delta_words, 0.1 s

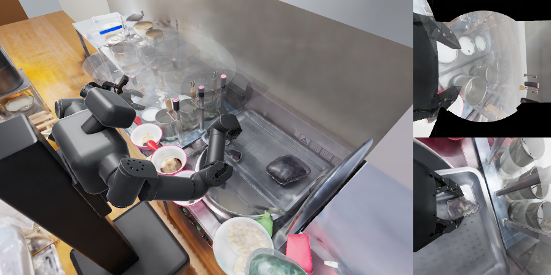R 97 1008 853, -15 91 38, 93 0 36, 63. L -367 934 1092, 79 57 23, 27 1 -96, 108. Camera 1078, 0 76 66, 100 0 0

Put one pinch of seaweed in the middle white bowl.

R up 3 close 1
